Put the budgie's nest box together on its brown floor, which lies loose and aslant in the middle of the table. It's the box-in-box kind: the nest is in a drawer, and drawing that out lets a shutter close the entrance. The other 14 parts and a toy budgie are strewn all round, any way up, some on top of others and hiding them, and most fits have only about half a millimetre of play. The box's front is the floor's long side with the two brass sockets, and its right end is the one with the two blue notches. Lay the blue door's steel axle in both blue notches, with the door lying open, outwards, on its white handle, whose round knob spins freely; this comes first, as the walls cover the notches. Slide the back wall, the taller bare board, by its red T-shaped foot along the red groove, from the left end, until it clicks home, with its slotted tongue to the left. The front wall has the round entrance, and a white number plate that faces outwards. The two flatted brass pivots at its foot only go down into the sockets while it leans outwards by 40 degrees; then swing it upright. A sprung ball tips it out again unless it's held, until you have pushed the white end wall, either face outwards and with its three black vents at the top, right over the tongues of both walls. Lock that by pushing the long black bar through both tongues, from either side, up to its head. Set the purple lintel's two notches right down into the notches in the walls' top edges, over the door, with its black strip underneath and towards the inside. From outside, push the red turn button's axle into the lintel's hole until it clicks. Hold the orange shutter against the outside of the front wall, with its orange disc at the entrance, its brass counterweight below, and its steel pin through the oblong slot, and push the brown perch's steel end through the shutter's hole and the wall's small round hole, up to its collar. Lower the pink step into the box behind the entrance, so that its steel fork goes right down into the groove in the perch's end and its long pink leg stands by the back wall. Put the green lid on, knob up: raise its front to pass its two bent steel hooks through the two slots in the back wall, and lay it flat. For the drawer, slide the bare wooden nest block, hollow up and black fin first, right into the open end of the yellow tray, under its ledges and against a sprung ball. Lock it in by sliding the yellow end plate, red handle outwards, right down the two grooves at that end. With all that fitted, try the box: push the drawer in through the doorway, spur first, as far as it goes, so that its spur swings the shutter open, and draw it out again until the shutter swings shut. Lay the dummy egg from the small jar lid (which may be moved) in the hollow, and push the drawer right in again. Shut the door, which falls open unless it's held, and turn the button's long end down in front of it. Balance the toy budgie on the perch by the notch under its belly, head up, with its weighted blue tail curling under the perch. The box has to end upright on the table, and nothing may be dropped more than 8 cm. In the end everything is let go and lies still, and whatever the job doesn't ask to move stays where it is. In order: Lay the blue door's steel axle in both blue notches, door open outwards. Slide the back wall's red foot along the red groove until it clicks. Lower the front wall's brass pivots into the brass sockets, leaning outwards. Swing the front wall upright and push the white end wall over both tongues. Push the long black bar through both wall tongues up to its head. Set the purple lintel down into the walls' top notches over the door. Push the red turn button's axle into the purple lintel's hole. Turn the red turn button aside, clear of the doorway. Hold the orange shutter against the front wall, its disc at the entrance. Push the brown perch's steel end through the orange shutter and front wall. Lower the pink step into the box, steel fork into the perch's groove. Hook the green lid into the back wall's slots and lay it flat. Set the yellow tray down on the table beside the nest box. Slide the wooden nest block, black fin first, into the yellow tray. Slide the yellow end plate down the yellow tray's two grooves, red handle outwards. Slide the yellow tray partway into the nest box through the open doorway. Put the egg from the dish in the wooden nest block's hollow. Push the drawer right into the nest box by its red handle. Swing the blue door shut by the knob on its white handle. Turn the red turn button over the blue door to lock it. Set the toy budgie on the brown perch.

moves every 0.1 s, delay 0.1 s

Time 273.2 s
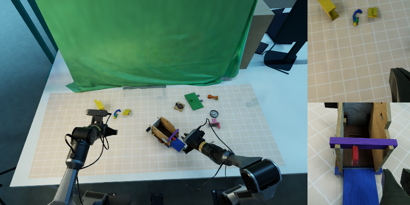C556 R537738353447555564571488570017 L444697345505583555600500491000

R495502489500497507500
R496503491500498505500
R496504493499498504500
R495506493498498504500
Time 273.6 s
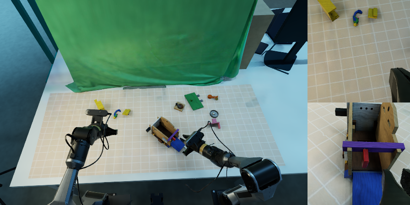C556 R535737351441550563569491572017 L444697345505583555600500492000

R494507493498498504500
R494507492498498504500
R496507494498499503500
R498507495
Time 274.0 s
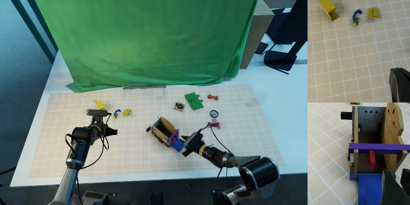C556 R534737350438548562568494573017 L444697345505583555600500491000

R500507497
R501507497
R501507497
R501507497
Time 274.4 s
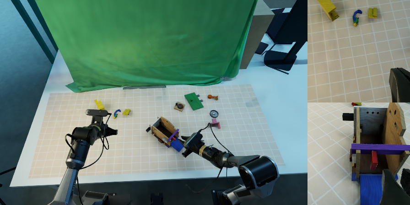C556 R533737349437547562568495573017 L444697345505583555600500491000

R501505498
R501502499
R500501500
hold
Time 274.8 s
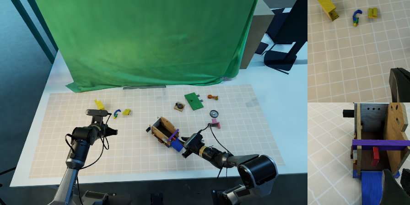C556 R534739349437548561568496573017 L444697345505583555600500491000

hold
R500500500500500500483
R500500500500500500483
hold
hold
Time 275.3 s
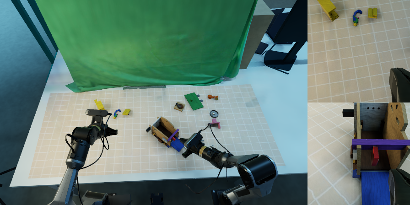C556 R534739349437548561568496573000 L444697345505583555600500491000

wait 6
R495504504
R491508508
R489508510
R489505512501500501500
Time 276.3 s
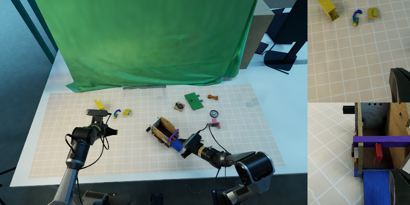C556 R533741349437549560568498573000 L444697345505583555600500491000

R490503511
R490502510
R490500505
R491499500
